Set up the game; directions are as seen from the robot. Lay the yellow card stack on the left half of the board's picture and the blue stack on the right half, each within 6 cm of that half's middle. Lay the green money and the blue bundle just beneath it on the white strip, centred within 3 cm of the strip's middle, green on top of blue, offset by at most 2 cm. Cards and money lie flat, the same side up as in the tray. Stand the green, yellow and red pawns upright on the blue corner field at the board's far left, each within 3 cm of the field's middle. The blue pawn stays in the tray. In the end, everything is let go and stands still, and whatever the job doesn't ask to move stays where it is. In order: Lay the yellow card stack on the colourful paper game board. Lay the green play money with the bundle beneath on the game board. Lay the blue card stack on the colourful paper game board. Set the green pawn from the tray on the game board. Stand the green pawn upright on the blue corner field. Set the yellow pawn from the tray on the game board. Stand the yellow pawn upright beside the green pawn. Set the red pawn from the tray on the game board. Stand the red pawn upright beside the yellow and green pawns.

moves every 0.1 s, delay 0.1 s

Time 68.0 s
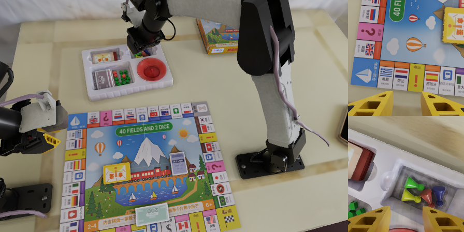C562 R481626373467591525576509565030 L443614288548587511525499403025

R495501504
R496502502
R498503500
R498501500
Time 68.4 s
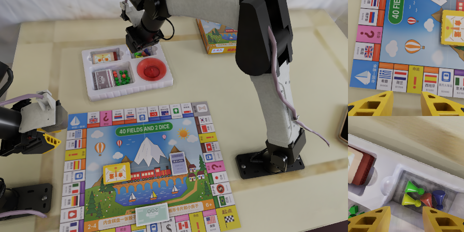C562 R480626374467591526576509564030 L443614288550586511524498403025

hold
hold
hold
hold
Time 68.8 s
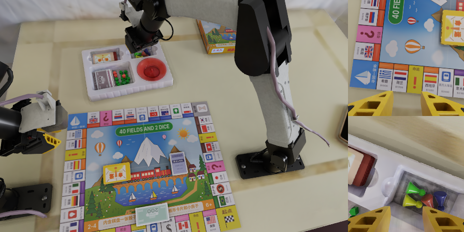C562 R480626374467591527576509564030 L443614288550586511524498403025

hold
R499504505499500499500
R498507510497500499500
R500511513495500499500
R501514514494500499500
R503509511496500500500
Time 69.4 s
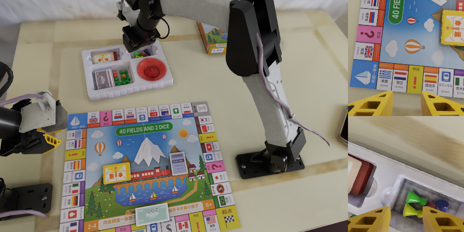C562 R478628377468591525576509564030 L443614288550586511524498403025

R504508507496500500500
R504508503496499499500
R503506501497499500500
R504509500497499500500
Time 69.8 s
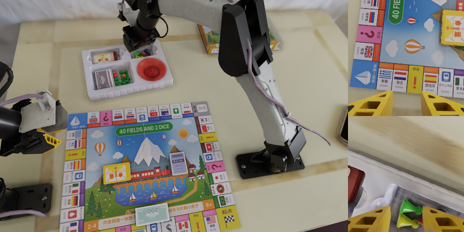C562 R478631379470592523577510563030 L443614288550586511524498403025

R505510499497499499500
R506512499497499499500
R506514499496499499500
R506514499496499498500
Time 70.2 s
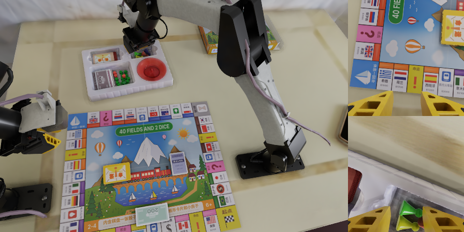C562 R478632379470593522577510563030 L443614288549586511524498403025

R507514499496499498500
R507511499497499499500
R506506500
R506504500
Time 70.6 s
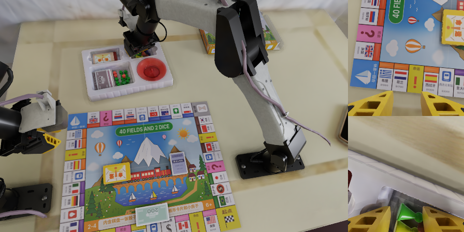C562 R478635379471594521577510563030 L443614288549586511525499403025

R507504499
R506504499
R507504499
R506504499
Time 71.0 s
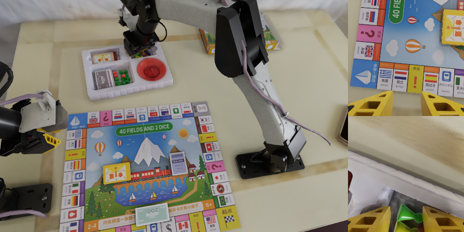C562 R478635379471593521577510563030 L443614288549586511525499403025

R505503499
R502500499
R501499499
R500498499
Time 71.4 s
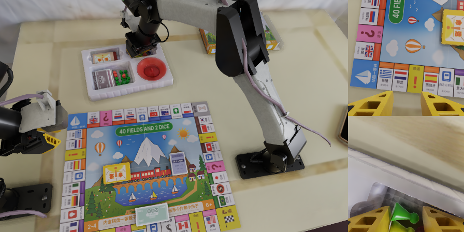C562 R479637379471594519577511563030 L443614288549586511525499403025

R500497500
R500497500
R500497500
R500497500
R500497500
R500497500
R500497500
R500497500500500500495
R500497500500500500495
R499497501500500500492
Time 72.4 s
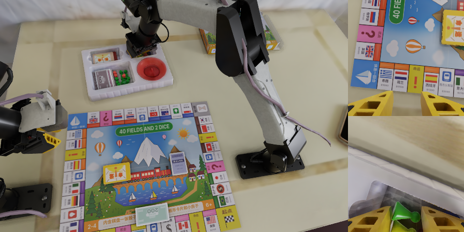C562 R480637378471594518577511563027 L443614288549586511525499403025

R499497501500500500492
R499497501500500500495
R498497502501500501495
R497490503502500502506
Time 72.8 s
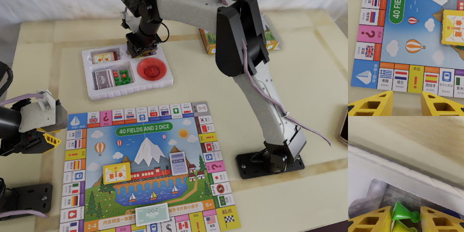C562 R480637378472594518577511563026 L443614288549586511525499403025

R496483504503500503500
R495473505505500505500
R494462506506500506500
R494458506507500507500
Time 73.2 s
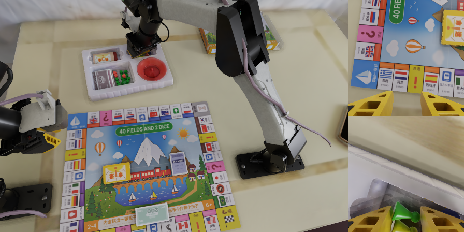C562 R480637378472594518577511563026 L443614288549586511525499403025

R494461506506500507500
R496472504505500505500
R497483503503500503500
R498489503502500502500
